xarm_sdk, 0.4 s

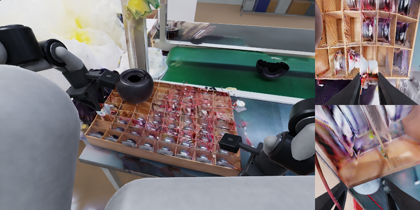R 203 -185 24, -1 0 -100, 75 -66 -1, 49. L 398 243 112, -5 -24 -97, -97 23 0, 22. Base. Camera 62 60 459, 70 0 -72, -1 -100 -1
right.set_servo_cartesian([203.4, -184.6, 24.0, -179.3, 0.4, 49.0])
right.set_gripper_position(464)
left.set_servo_cartesian([398.0, 242.6, 112.4, -179.7, -14.0, -103.3])
left.set_gripper_position(208)
base.move(0.0, 0.0, 0.0)

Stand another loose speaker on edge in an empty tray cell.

right.set_servo_cartesian([204.9, -184.0, 23.3, -179.5, 0.1, 49.2])
right.set_gripper_position(475)
left.set_servo_cartesian([398.2, 242.2, 111.1, -179.6, -14.1, -103.3])
left.set_gripper_position(90)
